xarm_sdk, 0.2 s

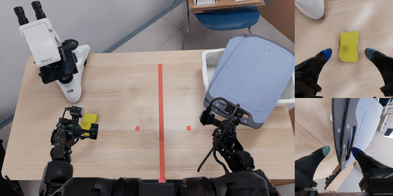R 299 -260 119, 63 -34 -70, 62 -33 71, 66. L 307 315 36, 52 -10 -85, -20 -98 -1, 93. Camera -3 1 994, 40 5 -91, -1 -100 -6
right.set_servo_cartesian([299.0, -260.4, 118.6, 134.5, 0.2, 61.7])
right.set_gripper_position(604)
left.set_servo_cartesian([306.9, 315.4, 36.2, -179.4, -31.7, -11.7])
left.set_gripper_position(850)

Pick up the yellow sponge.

right.set_servo_cartesian([301.7, -266.0, 99.5, 133.8, 0.3, 61.4])
right.set_gripper_position(597)
left.set_servo_cartesian([315.8, 313.6, 20.6, -180.0, -31.9, -11.3])
left.set_gripper_position(835)
